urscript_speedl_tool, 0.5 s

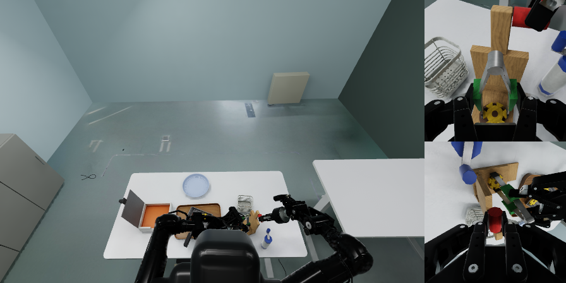R 258 1038 403, -48 85 21, -87 -42 -27, 22. L 175 1099 412, 67 66 33, 45 -1 -89, 53. Camera 1239, -1 72 69, 100 2 0

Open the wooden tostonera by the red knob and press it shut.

speedl(in_tool([0.000, 0.000, 0.000, 0.00, 0.00, 0.00]), a=5) # right
rq_move(255) # right
speedl(in_tool([0.000, 0.000, -0.001, 0.00, 0.00, 0.00]), a=5) # left
rq_move(130) # left
